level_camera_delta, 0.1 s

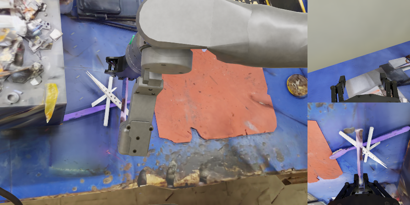R 122 647 269, 0 98 20, -100 0 0, 9. L -141 403 307, 18 27 95, 98 0 -19, 72. Camera 720, 24 92 32, 97 -26 0

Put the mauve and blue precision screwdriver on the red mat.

R503499501500500500496
